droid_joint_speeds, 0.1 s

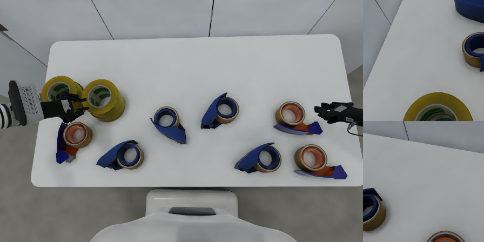R joints 3 58 -102 -81 -71 -53 137, 366 -369 180, 46 37 -80, 45 -88 -15, 15. L joints -17 -54 123 62 -137 -58 114, 378 350 185, 39 -51 -77, -92 -26 -30, 15. Camera 159 17 849, 24 4 -97, 1 -100 -4

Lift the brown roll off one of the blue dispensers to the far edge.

[0.15, -0.07, -0.07, 0.19, 0.01, -0.21, -0.03, 0.77, -0.07, 0.13, 0.09, 0.08, 0.11, -0.02, -0.09, 0.76]
